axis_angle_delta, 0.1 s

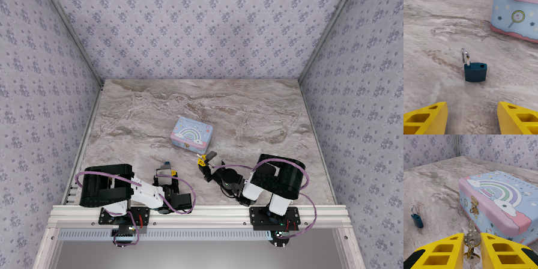R 211 -10 96, 74 66 -14, 67 -75 1, 14. L 172 147 27, 90 12 -43, 13 -99 -1, 43. Camera -164 -8 945, 50 0 -86, 0 -100 0

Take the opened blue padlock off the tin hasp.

right position: 0.0 0.0 0.0; rotation: -0.03 -0.20 -0.98 0.1; gripper: 0.8
left position: 0.5 0.0 -0.4; rotation: 0.94 0.27 0.19 0.4; gripper: 4.4
